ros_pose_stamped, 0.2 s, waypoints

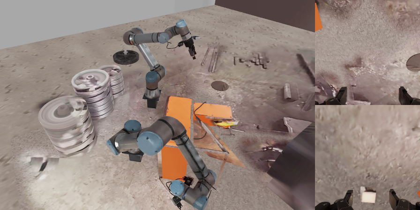R 440 -587 59, 33 30 -90, -67 74 0, 65. L 372 375 565, 48 -1 -88, 2 100 0, 87. Camera 323 -1161 1316, -14 74 -65, 98 18 0
right_pose: {position: {x: 0.4399, y: -0.5867, z: 0.0590}, orientation: {x: -0.348, y: 0.909, z: 0.081, w: 0.213}}
right_gripper: {position: 0.0653}
left_pose: {position: {x: 0.3721, y: 0.3746, z: 0.5650}, orientation: {x: 0.011, y: 0.968, z: -0.004, w: 0.250}}
left_gripper: {position: 0.0870}

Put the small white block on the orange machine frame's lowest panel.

right_pose: {position: {x: 0.4438, y: -0.5775, z: 0.0548}, orientation: {x: -0.353, y: 0.906, z: 0.086, w: 0.216}}
right_gripper: {position: 0.0656}
